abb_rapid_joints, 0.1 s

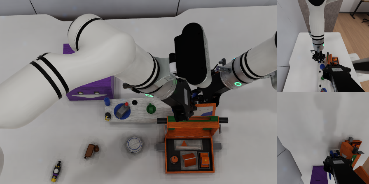R joints 67 104 -113 -21 83 67 98, 423 -84 77, 1 42 -91, -100 3 1, 13. L joints -77 -89 -44 -59 -107 63 230, 362 -47 203, -6 -48 -88, -100 7 2, 5. Camera 162 78 931, 31 -2 -95, -8 -100 0
T_ROB_R: MoveAbsJ [67.1,104.4,-113.2,-21.5,83.3,67.1,98.3], vmax, fine, tool0;
T_ROB_R: g_MoveTo 12.9;
T_ROB_L: MoveAbsJ [-76.7,-89.1,-43.8,-58.8,-106.6,62.7,230.3], vmax, fine, tool0;
T_ROB_L: g_MoveTo 4.8;

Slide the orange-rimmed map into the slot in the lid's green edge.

T_ROB_R: g_MoveTo 0.0;
T_ROB_L: MoveAbsJ [-76.2,-89.9,-43.4,-58.3,-106.2,62.3,231.0], vmax, fine, tool0;
T_ROB_L: g_MoveTo 0.0;
